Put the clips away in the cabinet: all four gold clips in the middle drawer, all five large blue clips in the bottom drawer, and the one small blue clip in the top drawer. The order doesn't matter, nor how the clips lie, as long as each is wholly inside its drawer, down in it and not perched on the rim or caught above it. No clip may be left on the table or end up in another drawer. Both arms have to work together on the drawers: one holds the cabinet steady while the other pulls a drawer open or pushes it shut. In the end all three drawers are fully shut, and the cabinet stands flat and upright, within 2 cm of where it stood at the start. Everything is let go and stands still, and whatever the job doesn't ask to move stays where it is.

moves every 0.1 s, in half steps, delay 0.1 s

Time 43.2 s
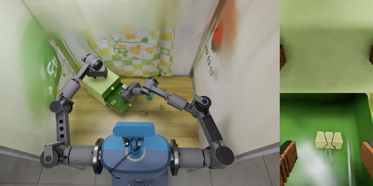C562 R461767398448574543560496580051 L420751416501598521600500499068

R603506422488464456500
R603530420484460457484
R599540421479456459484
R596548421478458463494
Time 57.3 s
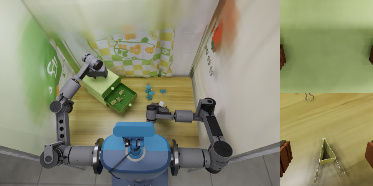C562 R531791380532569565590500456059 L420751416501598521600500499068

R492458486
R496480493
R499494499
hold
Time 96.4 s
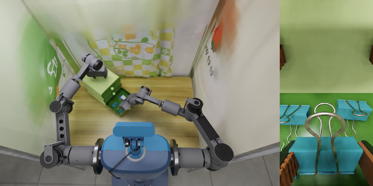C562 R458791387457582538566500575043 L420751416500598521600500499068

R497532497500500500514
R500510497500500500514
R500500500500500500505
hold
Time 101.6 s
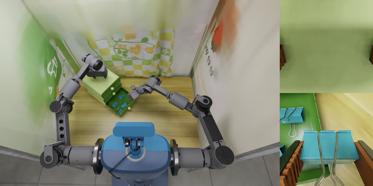C562 R474780401463584540574501567038 L420751416501598521600500499068

R454548470504480504490
R485580490
R499578499
R500564497
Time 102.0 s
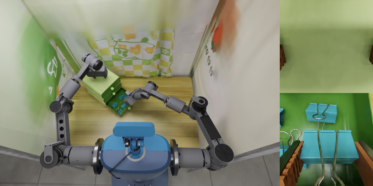C562 R466790396456581537565501576038 L420751416501598521600500499068

R499534499500500500514
R500510500500500500514
R500500500500500500505
hold
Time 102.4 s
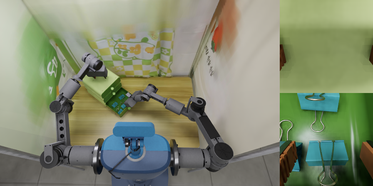C562 R466797395456582537565501576051 L420751416501598521600500499068

hold
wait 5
R507474493
R513448487501502501500
R523440469508508506500
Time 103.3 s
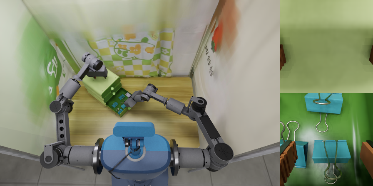C562 R466793394455581537565501576051 L420751416501598521600500499068

R529440447515512510500
R529472441520514514500
R525502440521514516500
R519528439520514514500
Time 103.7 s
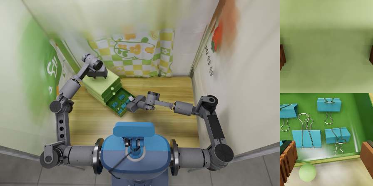C562 R471784383453572550572500569051 L420751416501598521600500499068

R514542445517514514500
R503550463511508511460
R499552479507504507460
R499530490503502503482
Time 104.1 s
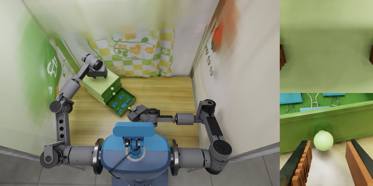C562 R473793373451562561578500563021 L420751416501598521600500499068

R499508496500500500494
hold
hold
hold
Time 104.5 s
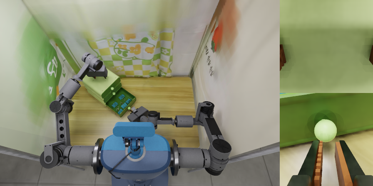C562 R473795373451561562578500562009 L420751416501598521600500499068

R487500510
R476500521
R458500532501492504500
R447500540504484507500
R434500553508478509500
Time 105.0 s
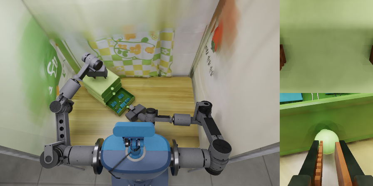C562 R468796377449560561577500564009 L420751416501598521600500499068

R425500561510474510500
R424500562510474513500
R425500561510476513500
R447500543507486510500
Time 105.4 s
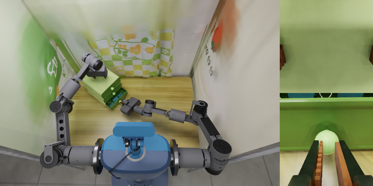C562 R452796391432551553562500579009 L420751416501598521600500499068

R464498526503494509500
R471500517
R477500514
R487498507
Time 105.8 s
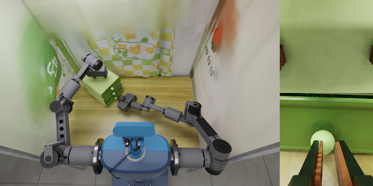C562 R445796397428546551558500582009 L420751416501598521600500499068

R496498501
hold
hold
R523488481 L502484490
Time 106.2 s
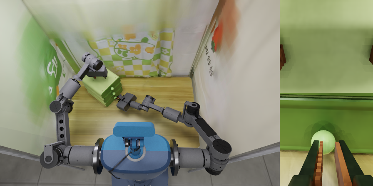C562 R443796398428547551558500582009 L420751416501598521600500499068

R547476463 L500466480
R557468470504500496540 L499458465
R551464473503500497540 L498456452
R529478486501500499535 L498464458
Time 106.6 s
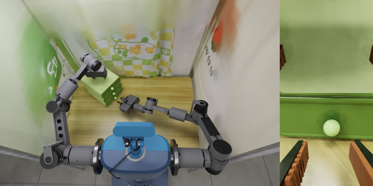C562 R451790390427547550557501582041 L421745411501598521600499499068

R511496500500500500519 L498474469
R501500501500500500505 L499488484
L499496496
hold
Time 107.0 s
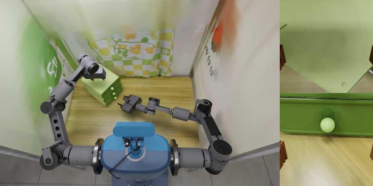C562 R454789389427547551557500582068 L420741405501598521600499499068

hold
hold
hold
hold
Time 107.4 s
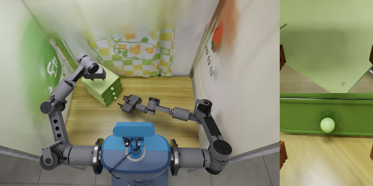C562 R454789389427547551557500582068 L420741405501598521600499499068

hold
hold
hold
hold
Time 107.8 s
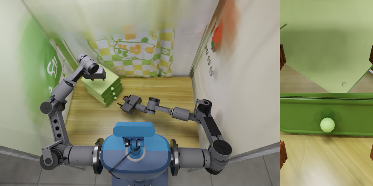C562 R454789390428547551557500582068 L420741405501598521600499499068

hold
hold
hold
hold
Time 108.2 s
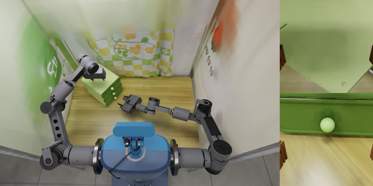C562 R454789390428547551557500582068 L420741405501598521600499499068

done
